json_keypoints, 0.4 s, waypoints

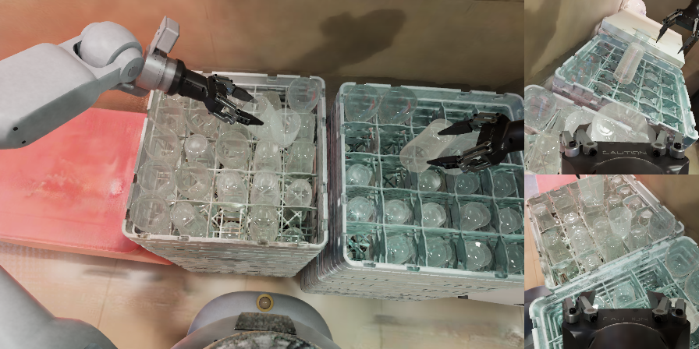R 436 -304 1003, 19 57 -80, 91 -41 -8, 74. L 507 47 972, 0 -84 -54, -90 -23 36, 75. Camera 124 6 1590, 36 3 -93, 8 -100 0
{"right": {"points": [413.5, -373.2, 1098.3, 393.2, -285.0, 1006.6, 478.7, -323.8, 998.6]}, "left": {"points": [506.4, 147.9, 1036.3, 463.7, 35.7, 988.7, 549.8, 58.0, 954.4]}}

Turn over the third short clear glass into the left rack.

{"right": {"points": [406.4, -323.0, 1038.8, 382.3, -200.5, 1005.9, 461.9, -232.7, 965.1]}, "left": {"points": [441.9, 158.0, 987.3, 439.2, 35.0, 988.9, 478.9, 45.7, 953.2]}}
